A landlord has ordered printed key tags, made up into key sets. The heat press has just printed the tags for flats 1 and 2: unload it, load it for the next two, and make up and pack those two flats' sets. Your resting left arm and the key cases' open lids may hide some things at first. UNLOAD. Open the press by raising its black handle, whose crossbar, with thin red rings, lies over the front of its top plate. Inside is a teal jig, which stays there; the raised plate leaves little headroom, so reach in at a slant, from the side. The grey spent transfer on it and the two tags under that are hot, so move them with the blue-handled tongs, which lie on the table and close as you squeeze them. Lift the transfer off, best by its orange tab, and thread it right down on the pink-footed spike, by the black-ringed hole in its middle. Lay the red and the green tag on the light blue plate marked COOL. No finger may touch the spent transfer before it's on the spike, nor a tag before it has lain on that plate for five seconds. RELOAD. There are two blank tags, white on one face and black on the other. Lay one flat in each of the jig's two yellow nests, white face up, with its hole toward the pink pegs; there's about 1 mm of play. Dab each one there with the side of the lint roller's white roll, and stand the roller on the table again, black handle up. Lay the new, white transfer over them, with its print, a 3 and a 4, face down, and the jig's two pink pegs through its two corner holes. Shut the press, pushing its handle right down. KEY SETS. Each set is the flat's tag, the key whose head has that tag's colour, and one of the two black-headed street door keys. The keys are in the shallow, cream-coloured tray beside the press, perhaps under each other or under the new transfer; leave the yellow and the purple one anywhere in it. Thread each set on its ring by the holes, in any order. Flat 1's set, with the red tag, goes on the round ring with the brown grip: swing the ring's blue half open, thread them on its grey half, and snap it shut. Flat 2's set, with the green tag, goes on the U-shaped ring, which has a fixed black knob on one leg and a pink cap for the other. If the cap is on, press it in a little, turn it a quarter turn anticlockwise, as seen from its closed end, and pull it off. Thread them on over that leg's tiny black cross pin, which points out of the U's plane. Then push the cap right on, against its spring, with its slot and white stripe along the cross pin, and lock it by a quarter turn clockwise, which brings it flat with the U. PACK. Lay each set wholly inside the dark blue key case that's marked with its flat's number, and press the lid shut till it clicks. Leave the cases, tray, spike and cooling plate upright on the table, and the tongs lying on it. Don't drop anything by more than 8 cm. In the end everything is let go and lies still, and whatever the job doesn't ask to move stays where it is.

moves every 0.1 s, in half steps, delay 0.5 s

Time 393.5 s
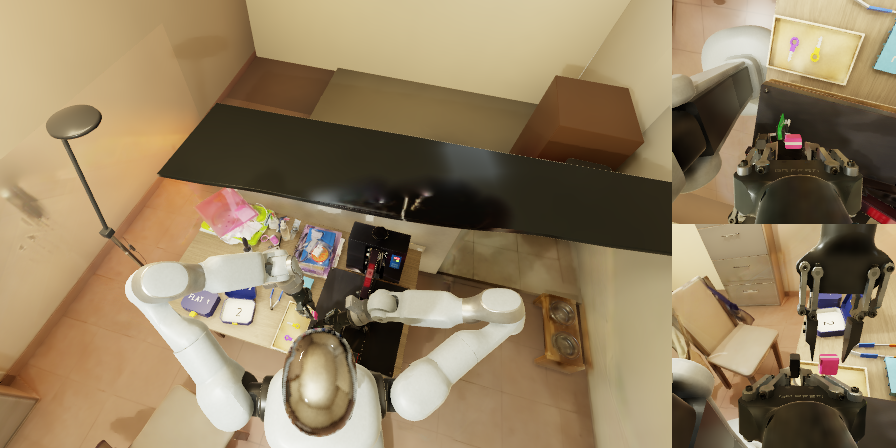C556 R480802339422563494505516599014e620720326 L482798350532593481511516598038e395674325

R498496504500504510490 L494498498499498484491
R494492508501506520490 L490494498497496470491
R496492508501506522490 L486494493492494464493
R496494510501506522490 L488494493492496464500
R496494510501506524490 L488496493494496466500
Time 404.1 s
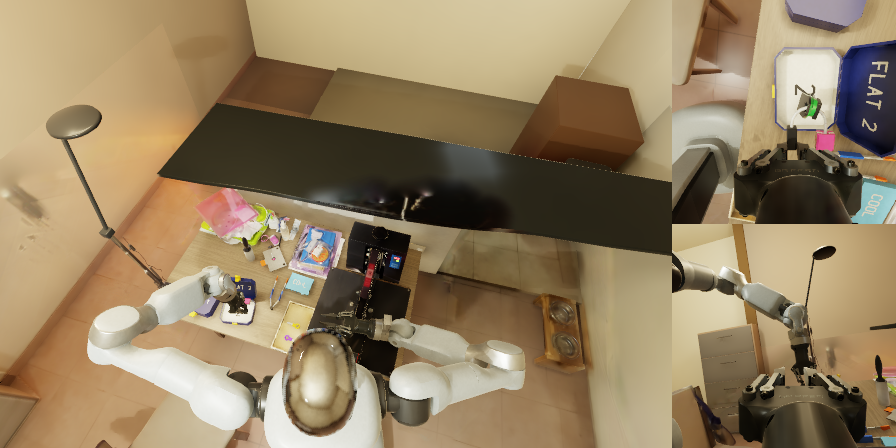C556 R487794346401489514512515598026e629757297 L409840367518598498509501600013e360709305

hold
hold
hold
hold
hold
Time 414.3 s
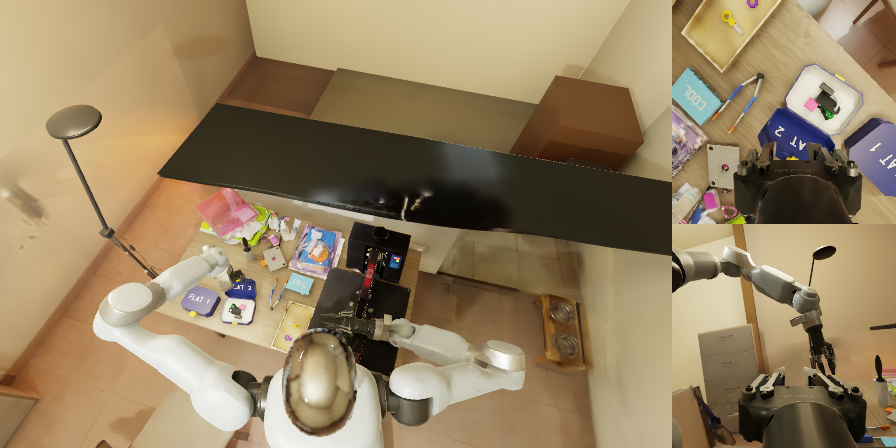C556 R487794346401489514512515598026e629757297 L401825391506599515411512455044e370695314

L488494501e466586463
L486494501
L482494501
L482496499
L486498499
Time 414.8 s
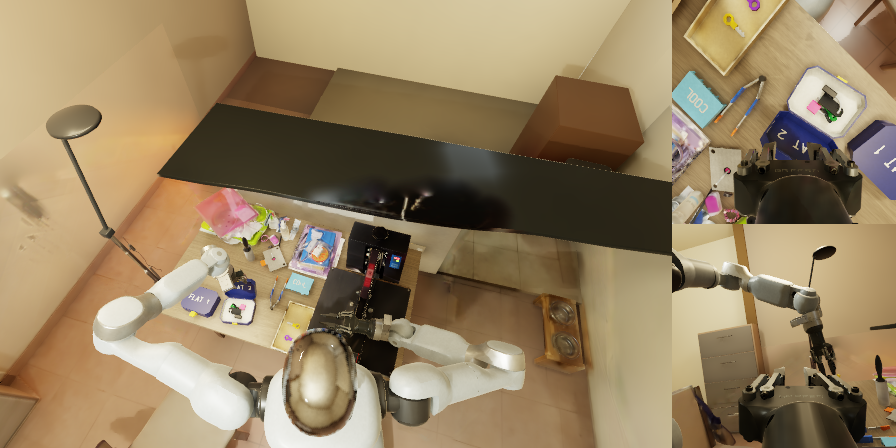C556 R487794346401489514512515598026e629757297 L402826391508599514411513456044e363707309

L494496500
L500492506
L500494504
hold
hold
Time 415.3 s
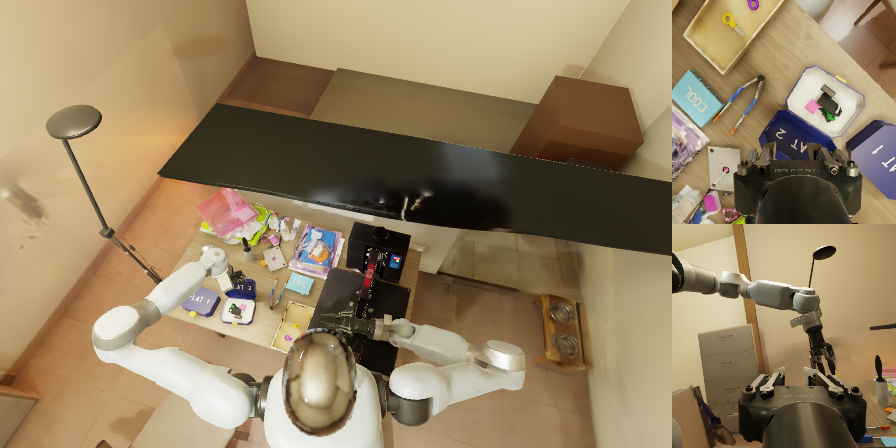C556 R487794346401489514512515598026e629757297 L401826391507599514411513455044e359715306

hold
hold
L498496506498484498500
L499492512496466498500
L497488518496462500500
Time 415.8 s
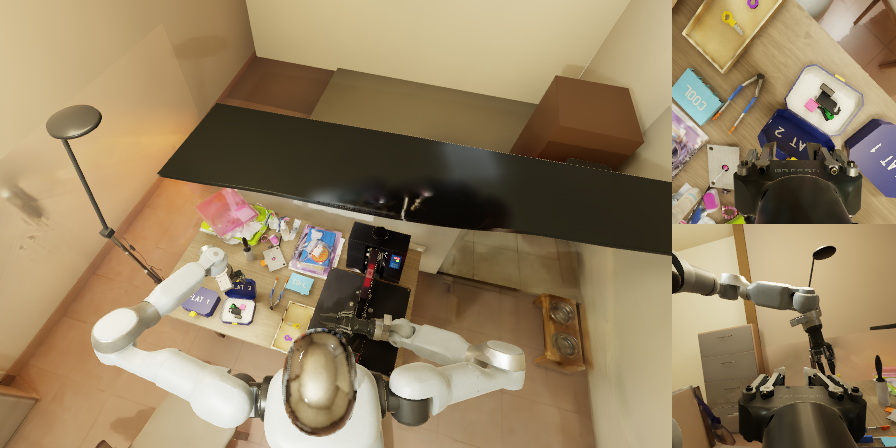C556 R487794346401489514512515598026e629757297 L401825391507599515411513455044e359716305

L499486518498464500500
L497490516498462498500
L499490516496462498500
L495492516496462500500
L493494518496462500500
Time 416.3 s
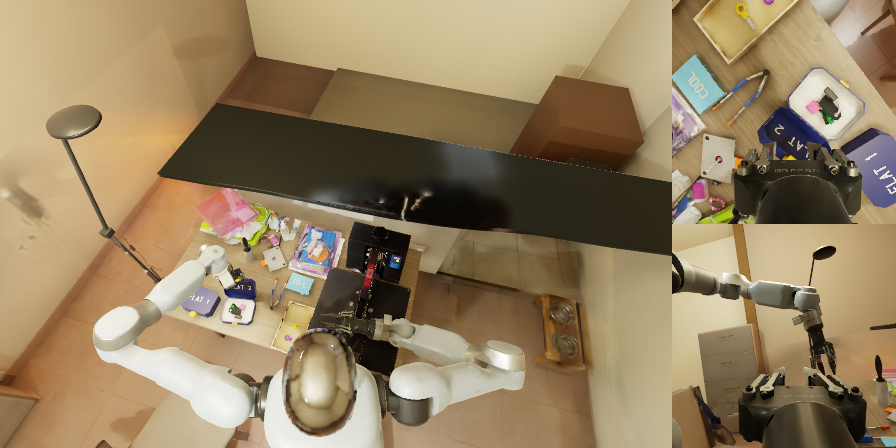C556 R487794346401489514512515598026e629757297 L401824392506599513420512441044e360716306

L491500514496462498500
L489500515496462498500
L486502511496466500500
L488504511498470500500
L492504508498476500500
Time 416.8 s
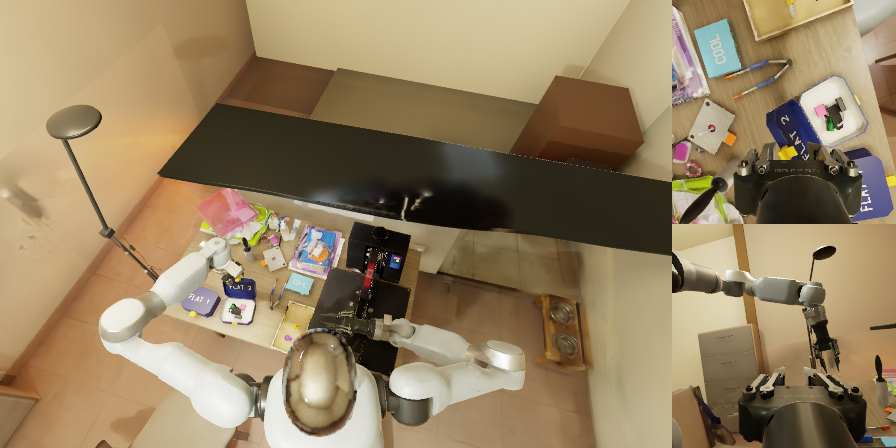C556 R487794346401489514512515598026e629757297 L400822396502599511445511417044e362714311

L490504508498478500500
L492504508496476498500
L490506506496474498500
L492504506498484500500
L498500504
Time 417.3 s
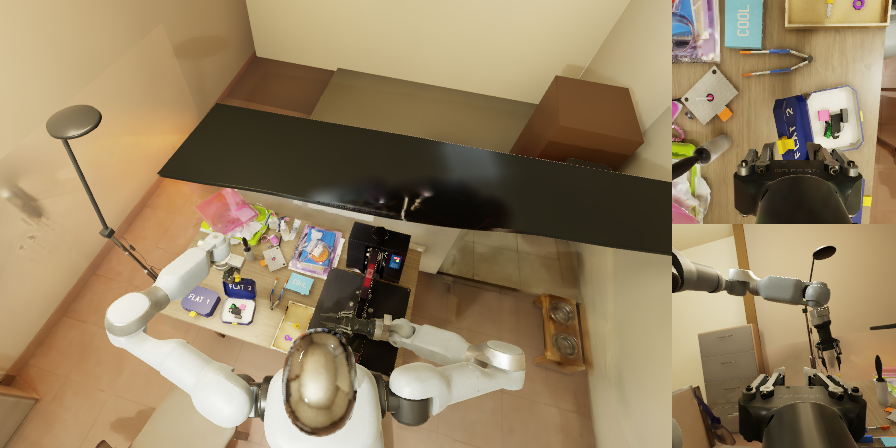C556 R487794346401489514512515598026e629757297 L397823398500600508473508404044e364714315

L502498504
L502498504
hold
hold
hold
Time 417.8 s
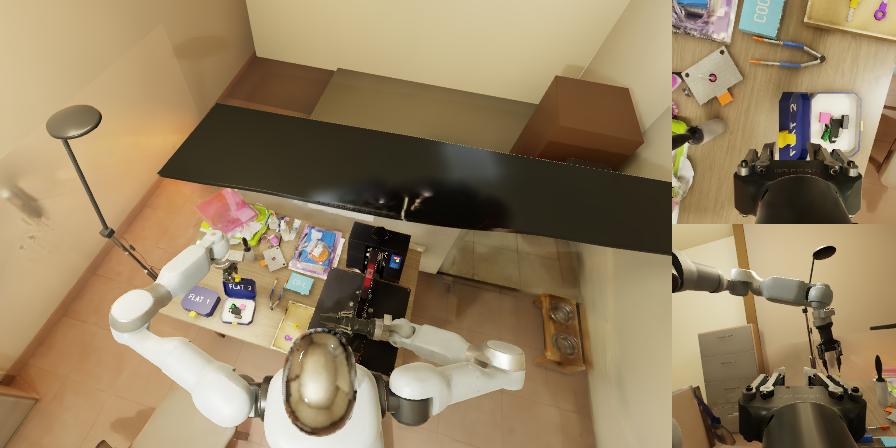C556 R487794346401489514512515598026e629757297 L395824399499600506491505401044e365715317

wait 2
L502526502500502498500
L506552504
L502564500
L500562502
L495530488502500500500
L495496474504500498500
L496478458510500498500
L497478442514500499500
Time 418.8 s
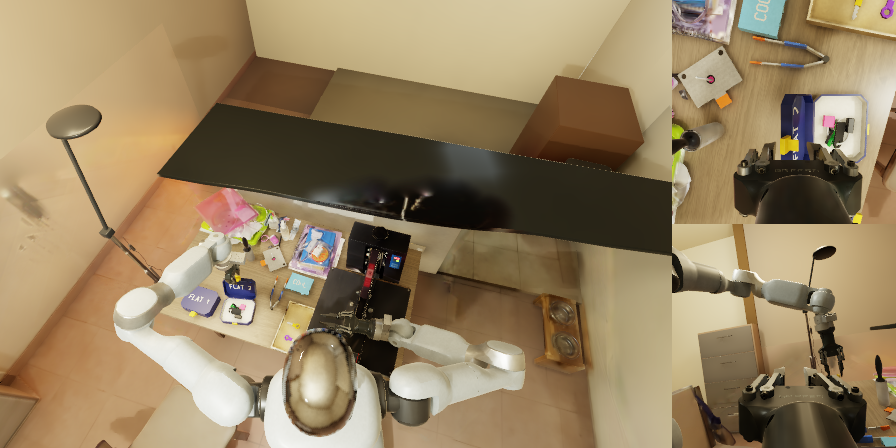C556 R487794346401489514512515598026e629757297 L396831400500600506490506401044e366717319

L503486430514502497500
L505494428514504497500
L505504428516502497500
L507510430516502497500
L507520432516502497500
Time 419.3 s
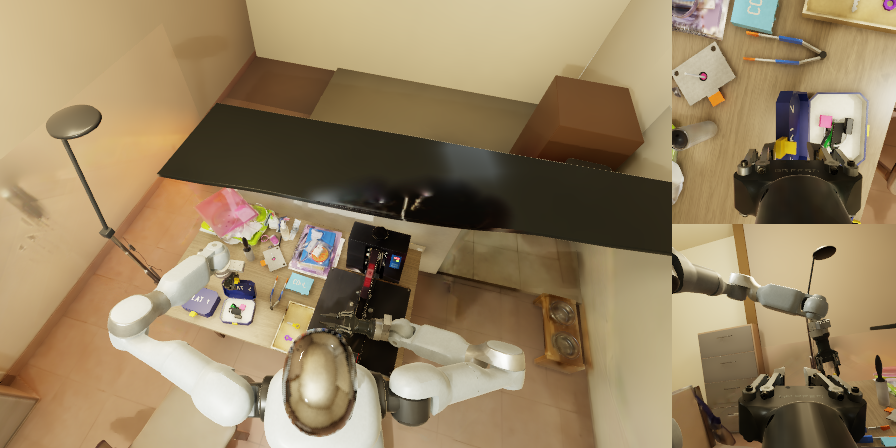C556 R487794346401489514512515598026e629757297 L395834396501600510491510401044e363719315

L507526436516502495500
L507536438514502495500
L505542444516502497500
L506546454514500497500
L506544460510500498500
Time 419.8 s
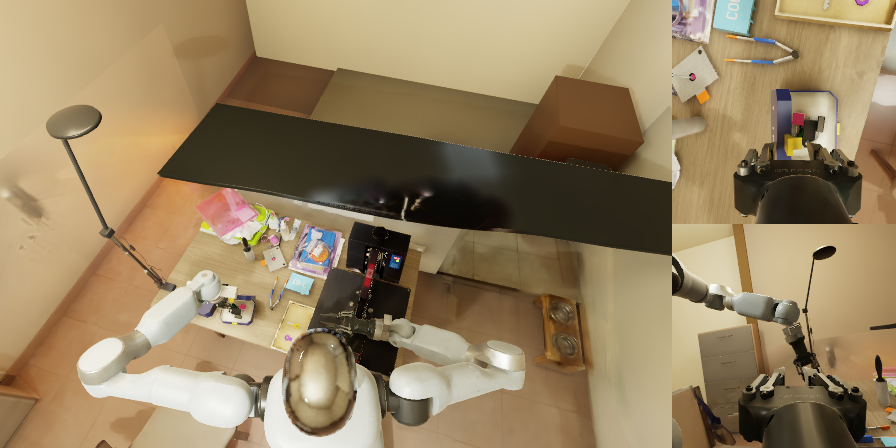C556 R487794346401489514512515598026e629757297 L392834378501597525491526404044e353726285

L503534474510502498500
L503530480508500498500
L501526486506500500500
L501522488506500500500
L500518490
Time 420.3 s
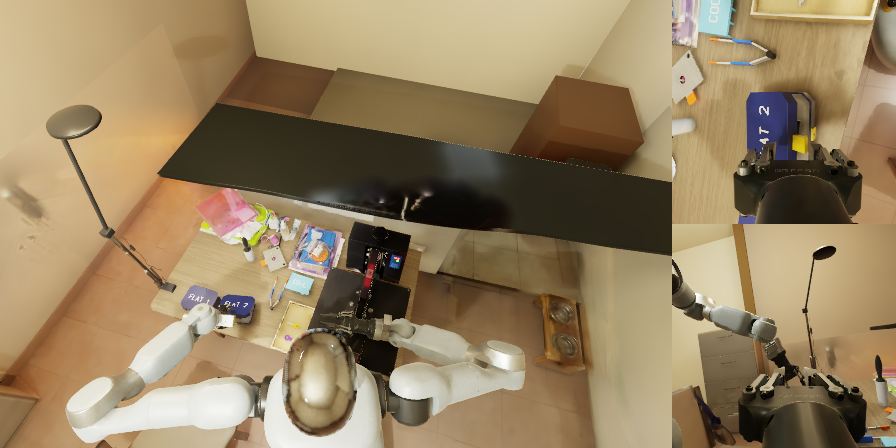C556 R487794346401489514512515598026e629757297 L392843365503592539491539408044e353733264

L500514492
L498510496502500500500
L500512496
L500514496502500500500
L500512496
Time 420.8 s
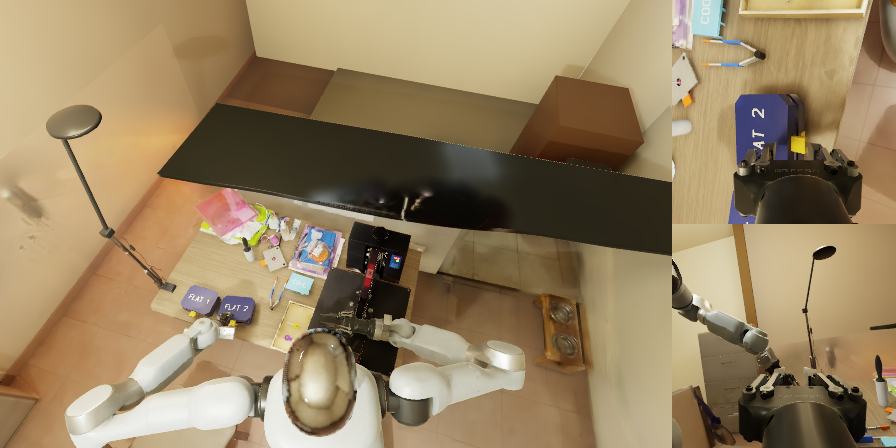C556 R487794346401489514512515598026e629757297 L393850361505589545491545411044e353733260

L500512496502500500500
L500508498
L500500500
L500500500
hold
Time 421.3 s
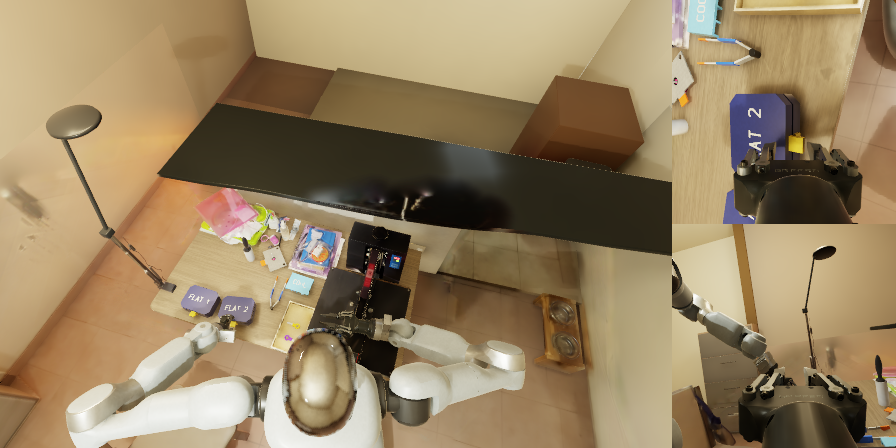C556 R487794346401489514512515598026e629757297 L392853360505588547492547412044e353733261

hold
hold
L499474488
L499448476
L505430476
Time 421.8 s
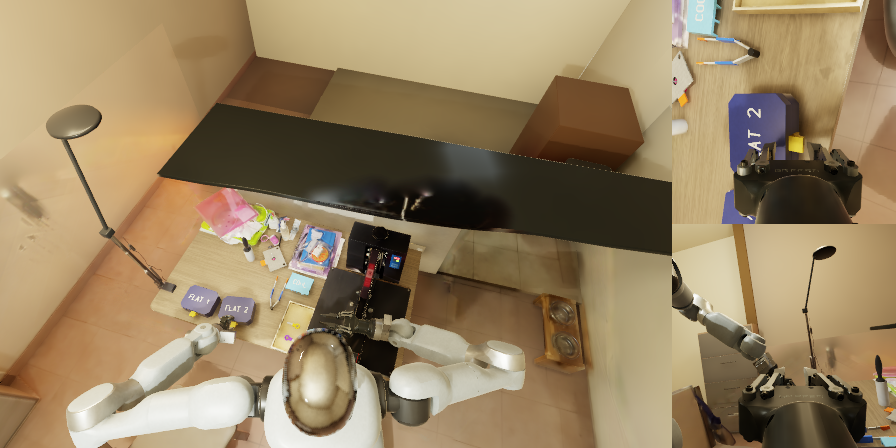C556 R487794346401489514512515598026e629757297 L392854360504588547492547412044e353733260

L507420480
L505412484
L503410486
L503408488
L503410486
L504446494
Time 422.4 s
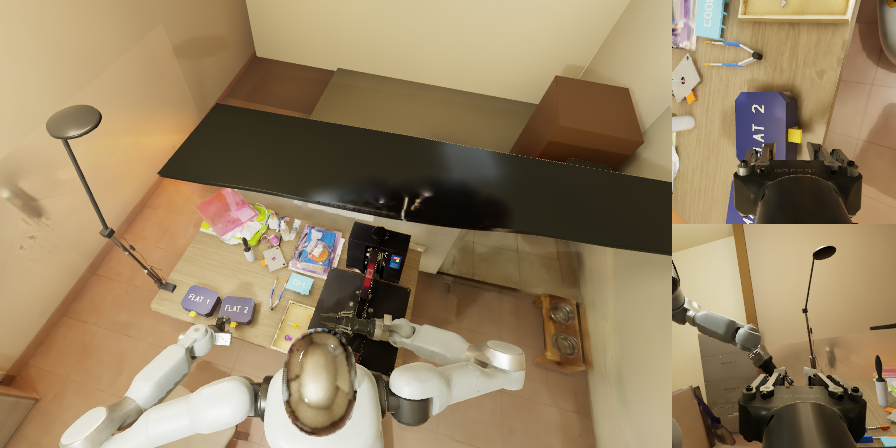C556 R487794346401489514512515598026e629757297 L391843355504588547492547412044e357735246

L504482502
L504498500
hold
hold
hold
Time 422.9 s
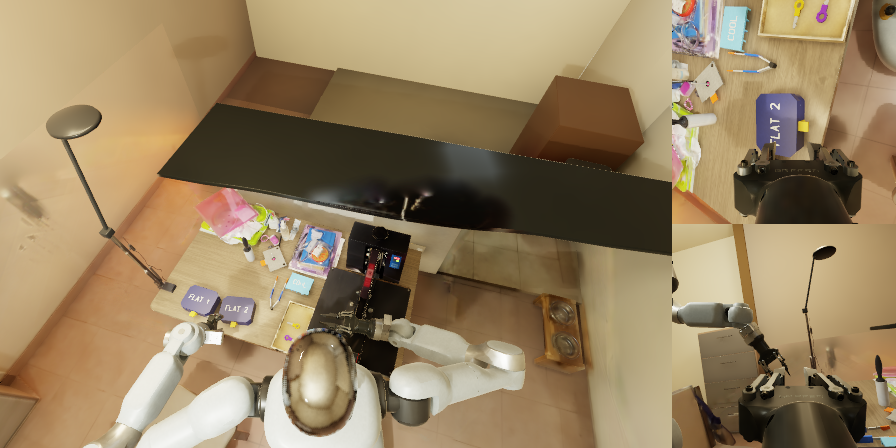C556 R487794346401489514512515598026e629757297 L391822351504588547492547412044e363738231

hold
hold
hold
hold
hold
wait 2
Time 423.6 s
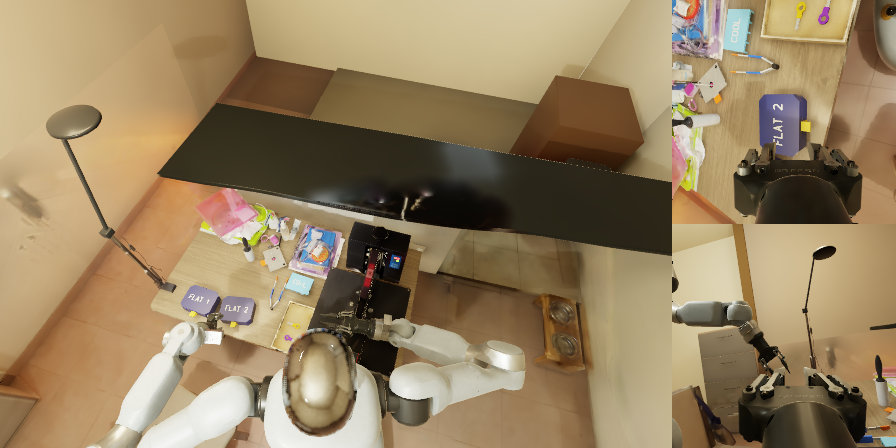C556 R487794346401489514512515598026e629757297 L391821351504588547492548412044e364738230

hold
hold
hold
hold
hold
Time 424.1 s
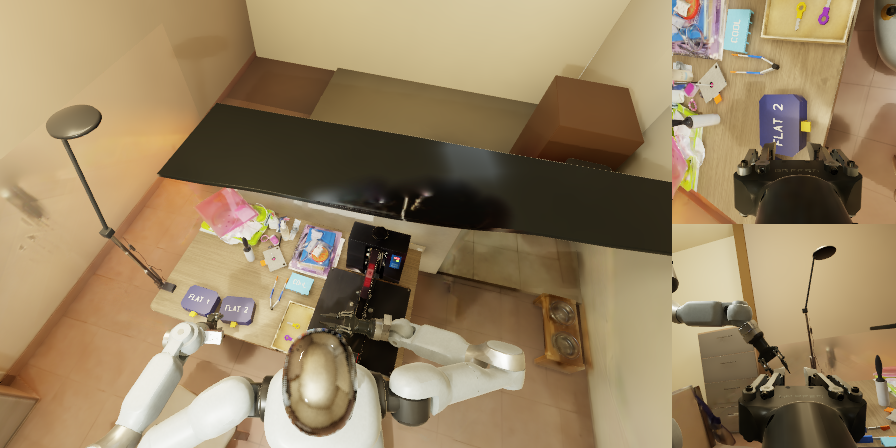C556 R487794346401489514512515598026e629757297 L391821351505588547492548412044e364738230

hold
hold
hold
hold
hold
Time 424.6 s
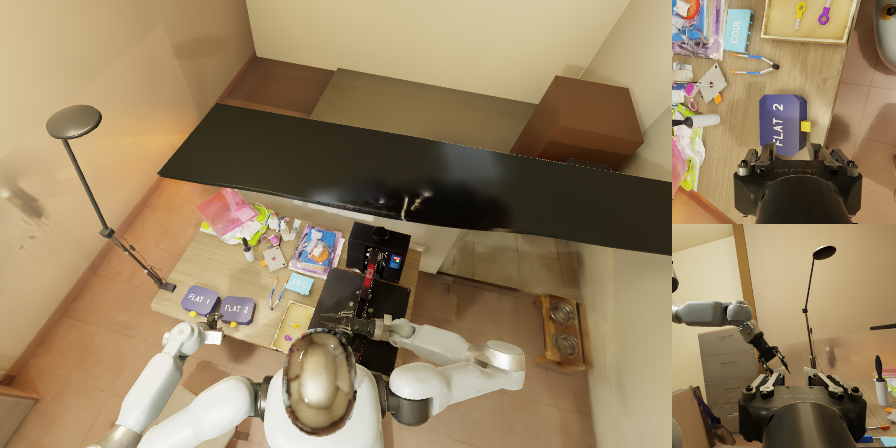C556 R487794346401489514512515598026e629757297 L391821351505588547492548412044e364738230

done
